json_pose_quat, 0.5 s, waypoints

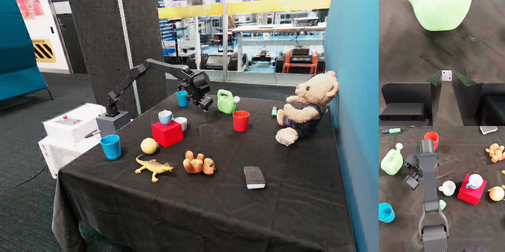R 560 122 58, 30 42 -85, 83 -56 2, 12. Camera 1005 -913 536, -42 79 -46, 90 44 -7
{"arm": {"position": [0.560, 0.122, 0.058], "rotation": [0.119, -0.849, -0.454, -0.242], "gripper": 0.012}}

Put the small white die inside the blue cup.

{"arm": {"position": [0.549, -0.006, 0.118], "rotation": [0.058, -0.954, -0.196, -0.218], "gripper": 0.000}}
